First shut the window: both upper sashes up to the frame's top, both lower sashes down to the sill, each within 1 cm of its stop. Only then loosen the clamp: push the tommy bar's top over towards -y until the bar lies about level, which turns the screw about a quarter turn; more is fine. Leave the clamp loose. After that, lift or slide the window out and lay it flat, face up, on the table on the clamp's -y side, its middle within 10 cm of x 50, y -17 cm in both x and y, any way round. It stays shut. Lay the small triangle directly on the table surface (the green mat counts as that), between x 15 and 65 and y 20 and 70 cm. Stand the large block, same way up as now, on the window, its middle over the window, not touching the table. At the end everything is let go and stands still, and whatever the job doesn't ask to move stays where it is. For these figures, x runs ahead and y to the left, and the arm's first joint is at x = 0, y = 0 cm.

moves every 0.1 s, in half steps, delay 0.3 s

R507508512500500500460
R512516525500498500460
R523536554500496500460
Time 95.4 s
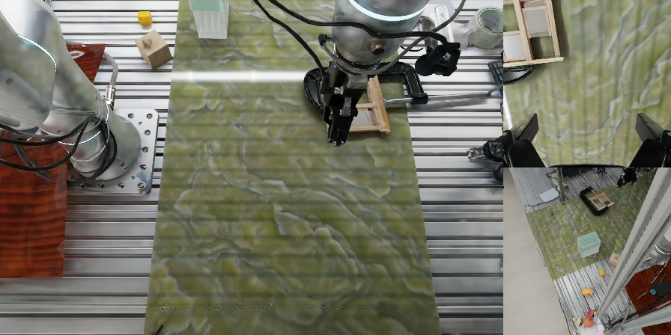C570 R536664328499600499502501600093e430512325

R533550576500494500460
R539566600501490502460
R545576615501488502460
R547586618501486502467
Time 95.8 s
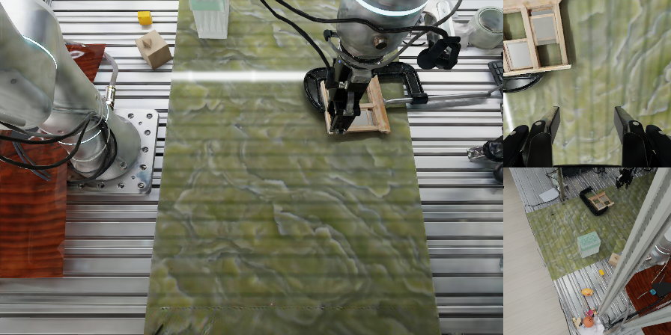C570 R540668334500600499502501600053e436514327

R543592616501486502484
R531596593501490502491
R522596573501492502500
R508578539499494503500
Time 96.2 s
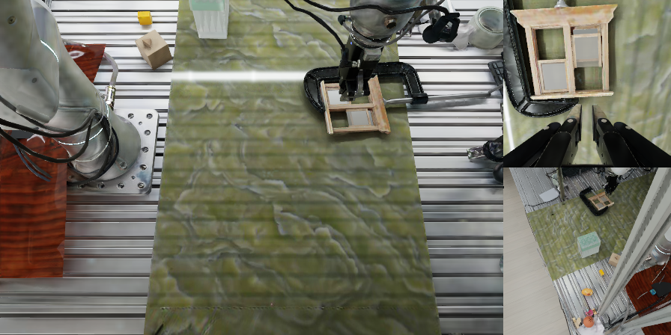C570 R550682355501600500496500600004e453519333

R499560514
R498532501
R499514498
hold
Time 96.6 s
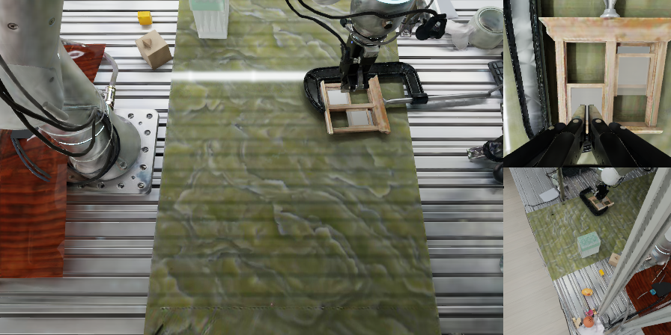C570 R554697367501600501491499600000e467527339

hold
hold
R504508500
R506514499
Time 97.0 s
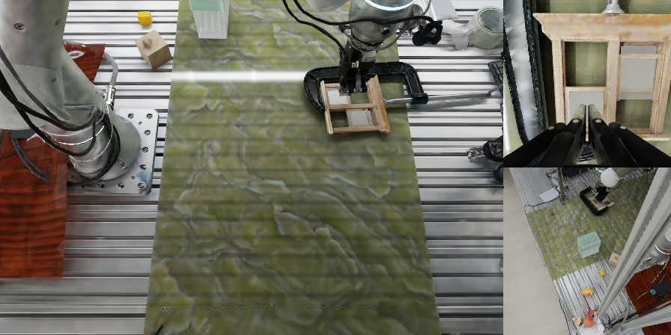C570 R554700367500600500491500600000e469529340

R504518498
R501518497
R499516498
R497514499
R497510499
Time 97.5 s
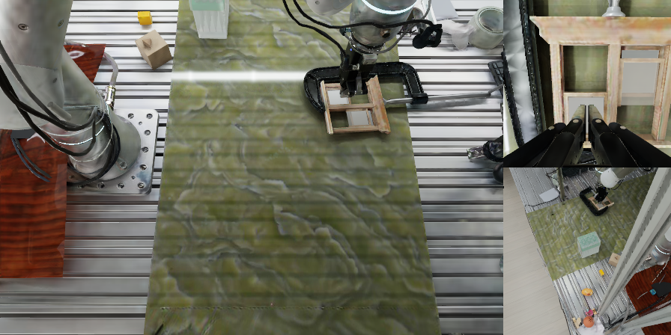C570 R555702367501600500491500600000e470530341

R497508499
R497506499
R497504499
R495504498
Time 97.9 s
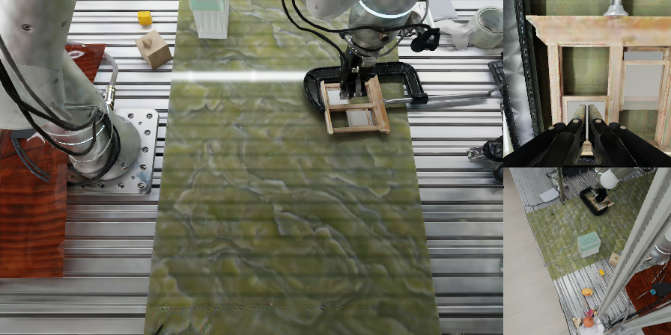C570 R555704367501600500491500600000e472531341

R495504498
R495504498
R495504498
R495504498
R496504500
R503504501
R510504501
R529506502
R542506502
R550506504
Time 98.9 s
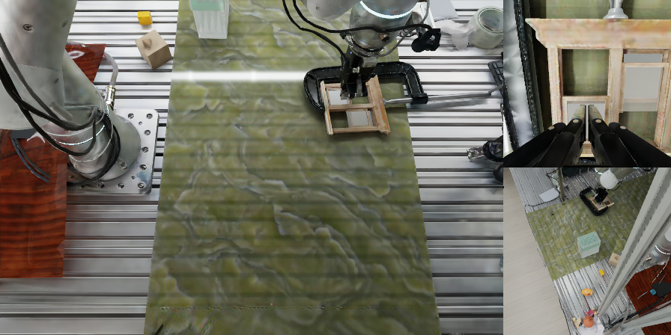C570 R556704367501600500491500600000e473532342

R553508505
R540506503
R528506501
R512500500
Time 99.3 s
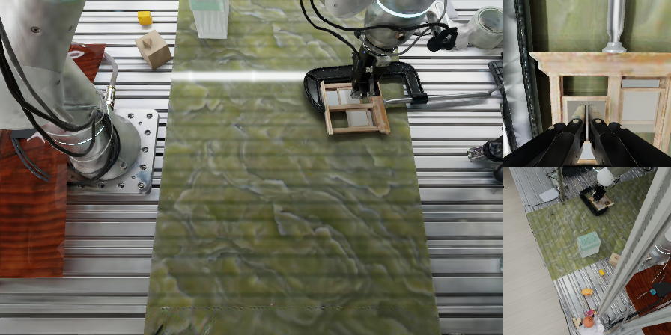C570 R564705368501600500490500600000e476535342

R502496499
R497486499
R495476498
R495478471
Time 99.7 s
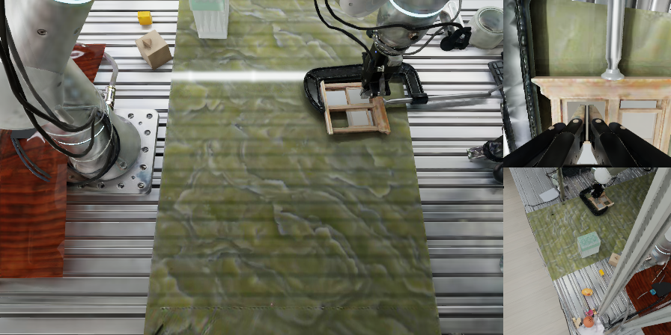C570 R569705368501600500491500600000e479537343

R495486441
R491496418
R490498412
R495508446
